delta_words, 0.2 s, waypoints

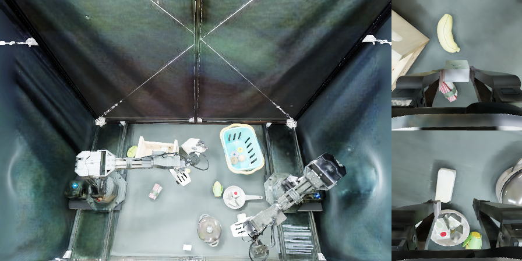R 226 1077 58, 0 100 0, -97 0 -24, 41. L -81 1089 283, -2 100 0, 57 1 -82, 37. Camera 1225, 1 90 44, 100 -1 0

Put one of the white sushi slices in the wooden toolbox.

R right 0 open 1 L left 32 up 12 away 27 ccw 4 close 37
